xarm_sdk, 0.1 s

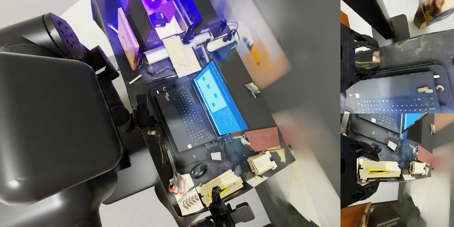R 365 -364 114, 45 6 -89, 12 -99 0, 70. L 141 66 61, -1 -7 -100, 99 -17 0, 47. Camera 200 -84 944, 8 22 -97, 94 -35 0
right.set_servo_cartesian([364.7, -364.5, 113.8, -179.9, -27.0, 7.0])
right.set_gripper_position(625)
left.set_servo_cartesian([140.9, 66.2, 60.8, -180.0, 4.3, 80.2])
left.set_gripper_position(426)

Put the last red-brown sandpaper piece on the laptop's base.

right.set_servo_cartesian([364.5, -364.4, 113.5, -179.9, -27.0, 7.0])
right.set_gripper_position(627)
left.set_servo_cartesian([170.4, 71.9, 61.9, -180.0, 4.2, 80.2])
left.set_gripper_position(265)
